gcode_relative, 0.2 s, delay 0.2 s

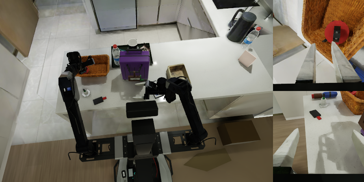R 340 7 132, 19 97 -15, 98 -19 0, 94. L 576 380 170, 67 7 -74, -69 -28 -66, 26. Camera -141 27 1065, 46 -3 -89, -10 -100 -2

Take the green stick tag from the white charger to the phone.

T1 G91 G1 X0.0 Y0.0 Z0.0 A0.0 B0.0 C0.0 S95.2
T2 G91 G1 X-47.1 Y14.6 Z-24.1 A-15.5 B1.8 C0.4 S34.2
